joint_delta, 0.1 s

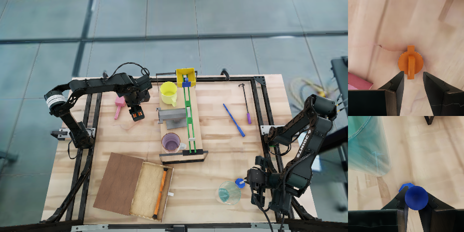R joints 68 84 53 -55 28 80, -198 -286 113, 13 48 -87, 97 -26 0, 8. L joints 31 99 65 -57 0 12, 154 212 78, 0 0 -100, -94 -35 0, 24. Camera -304 5 1036, 40 1 -92, -1 -100 -2

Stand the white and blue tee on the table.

R479478536449500490492 L500500500500500500501
